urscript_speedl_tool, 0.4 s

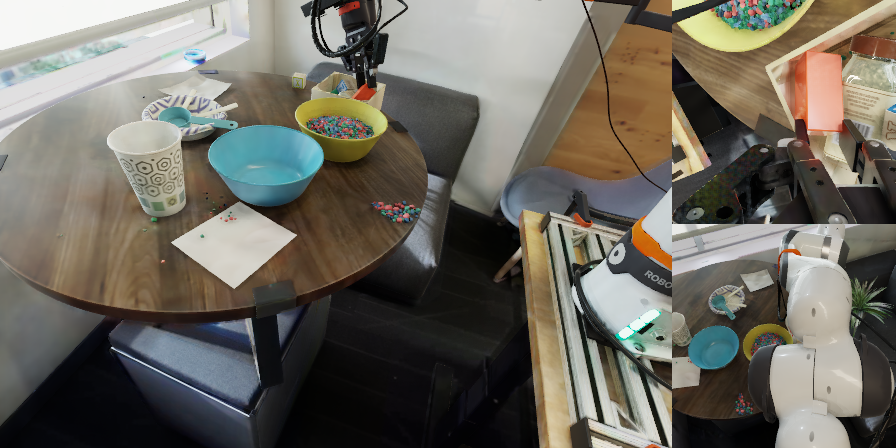R 98 288 794, 24 89 -39, -57 46 68, 31. Camera 365, 7 67 74, 99 -10 0

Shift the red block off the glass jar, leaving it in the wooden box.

speedl(in_tool([-0.004, -0.026, -0.055, -0.06, -0.12, 0.01]), a=5)
rq_move(255)
